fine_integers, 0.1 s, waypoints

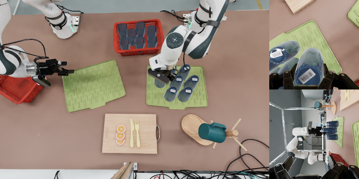R 462 -316 260, -2 100 4, -1 4 -100, 90. L 480 199 157, 0 -2 -100, -55 -83 2, 66. Camera 891 64 1040, -35 -3 -93, 0 100 -3
46211,-31583,26026,-15328,-122,218,8960,48047,19911,15653,29884,-9011,70,6616

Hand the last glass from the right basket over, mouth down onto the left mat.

46220,-31585,26197,-15398,-152,198,8906,47245,22323,12158,30222,-8770,-64,2537
